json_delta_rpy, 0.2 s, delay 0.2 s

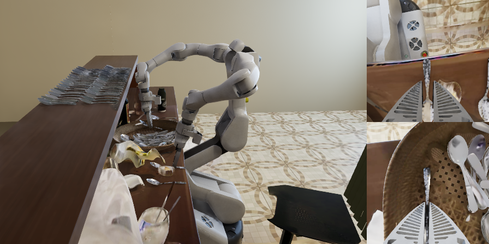R 498 -255 46, -11 2 -99, 14 99 0, 7. L 377 273 27, 26 -4 -96, 16 99 0, 24. Camera 488 1785 814, -10 -93 -34, -99 10 0

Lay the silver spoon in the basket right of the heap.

{"right": {"position": {"x": 0.0, "y": -0.3, "z": -6.0}, "grip": 0.01}, "left": {"position": {"x": -0.4, "y": -0.7, "z": -3.9}, "rotation": {"roll": 0.0, "pitch": 0.1, "yaw": 0.0}, "grip": 0.21}}
